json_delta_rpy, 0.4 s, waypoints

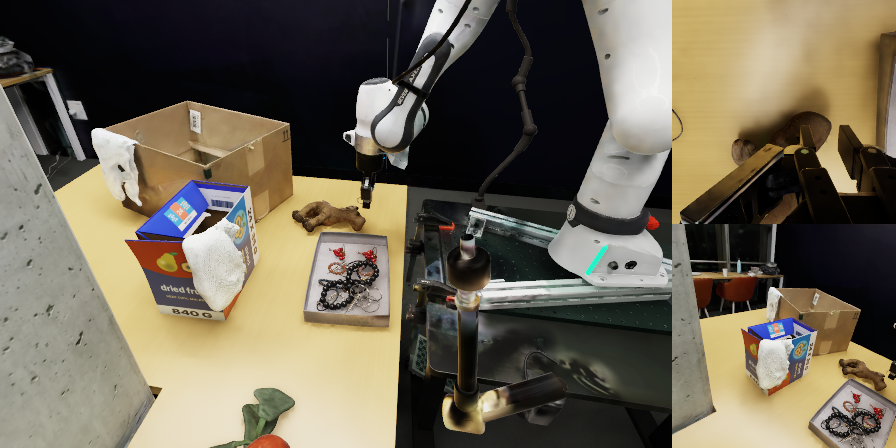R 511 -194 104, 1 -1 -100, -2 100 -1, 25. Camera 404 752 683, 17 -80 -57, -98 -21 0

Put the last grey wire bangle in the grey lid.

{"arm": {"position": {"x": 24.0, "y": -134.7, "z": -18.9}, "rotation": {"roll": 0.8, "pitch": 0.7, "yaw": 3.8}, "grip": 0.27}}
